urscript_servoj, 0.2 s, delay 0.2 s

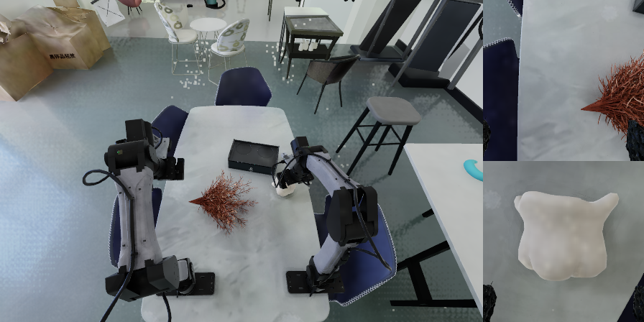R joints 7 99 79 -58 -2 -12, 358 -183 109, 20 5 -98, 31 -95 1, 94. L joints 13 76 99 -84 6 10, 270 280 305, 48 1 -88, 3 -100 0, 94. Camera -127 53 843, 64 -3 -77, -2 -100 2
servoj([0.1198, 1.7221, 1.3833, -1.0201, -0.0318, -0.2047]) # right
rq_move(0) # right
servoj([0.2339, 1.3293, 1.7273, -1.4747, 0.1011, 0.1683]) # left
rq_move(0) # left

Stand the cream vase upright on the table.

servoj([0.1160, 1.7071, 1.3743, -0.9935, -0.0426, -0.1969]) # right
